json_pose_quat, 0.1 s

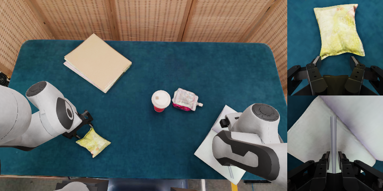R 252 -363 44, -24 -7 -97, 24 -97 1, 18. L 283 267 19, -19 -22 -96, -77 64 1, 60. Camera 143 -20 861, 37 4 -93, 10 -99 0
{"right": {"position": [0.252, -0.363, 0.044], "rotation": [0.019, 0.985, 0.117, -0.122], "gripper": 0.018}, "left": {"position": [0.283, 0.267, 0.019], "rotation": [0.134, 0.419, -0.896, 0.059], "gripper": 0.060}}

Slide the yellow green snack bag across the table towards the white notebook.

{"right": {"position": [0.253, -0.362, 0.046], "rotation": [0.016, 0.986, 0.117, -0.122], "gripper": 0.026}, "left": {"position": [0.254, 0.236, 0.024], "rotation": [0.158, 0.413, -0.894, 0.072]}}
